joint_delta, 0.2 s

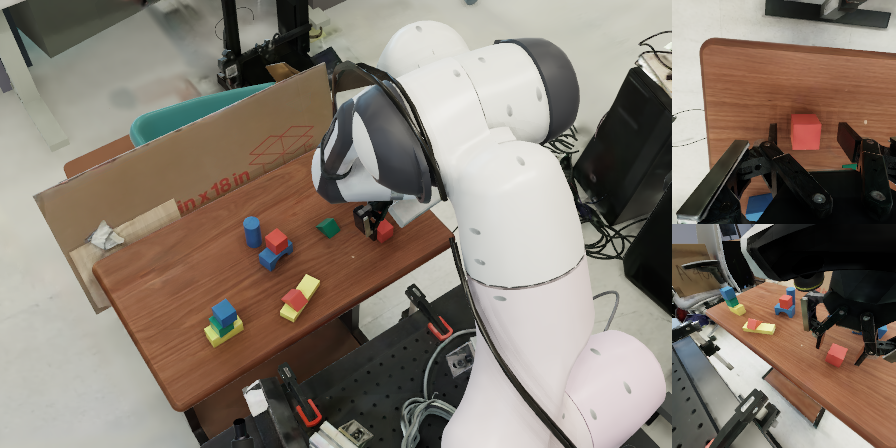R joints -1 32 -14 -128 18 159 -37, 509 -158 37, 0 -1 -100, -13 99 -1, 64. Camera -125 345 1146, 50 -31 -81, -53 -85 0

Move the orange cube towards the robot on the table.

R488528514522511507491499
